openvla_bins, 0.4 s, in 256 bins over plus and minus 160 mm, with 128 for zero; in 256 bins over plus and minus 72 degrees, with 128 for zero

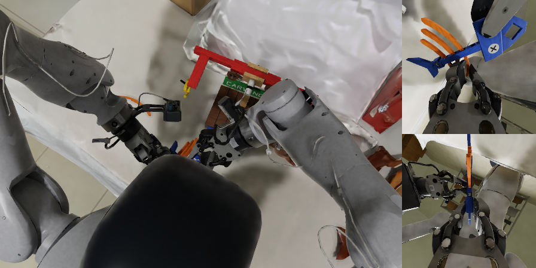R -15 54 1008, -75 40 53, 62 71 34, 16. L -81 78 1049, 61 70 36, 7 41 -91, 5. Camera 1221, 0 -23 -97

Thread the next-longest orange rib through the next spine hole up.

128 128 128 128 128 128 0 128 128 128 128 128 128 31
